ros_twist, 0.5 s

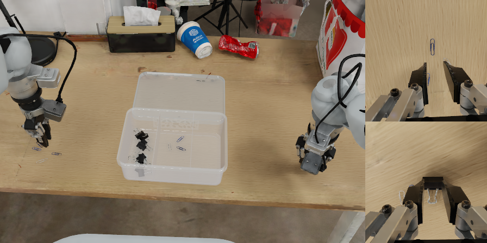R 608 -338 15, 16 -8 -98, 43 90 0, 24. L 627 355 57, 0 0 -100, -100 3 0, 20. Camera 8 -15 865, 66 1 -75, 4 -100 1

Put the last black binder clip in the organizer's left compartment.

right_twist: {linear: {x: 0.002, y: -0.001, z: 0.077}, angular: {x: 0.00, y: 0.00, z: 0.00}}
right_gripper: {position: 0.000}
left_twist: {linear: {x: 0.000, y: 0.000, z: 0.000}, angular: {x: 0.00, y: 0.00, z: 0.00}}
left_gripper: {position: 0.019}
